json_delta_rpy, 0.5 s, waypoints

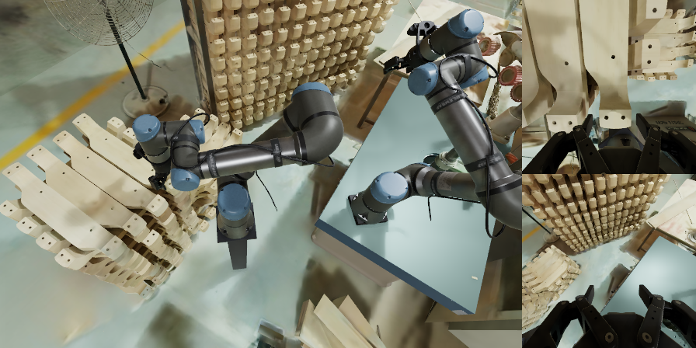R 373 -350 441, 49 1 -87, 0 -100 -1, 88. L 127 519 186, 1 0 -100, 76 -65 0, 82. Camera -395 294 1096, 49 -11 -86, -12 -99 5

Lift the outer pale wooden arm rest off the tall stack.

{"left": {"position": {"x": -0.3, "y": 0.4, "z": -40.1}, "rotation": {"roll": 0.0, "pitch": -0.1, "yaw": -0.1}}}
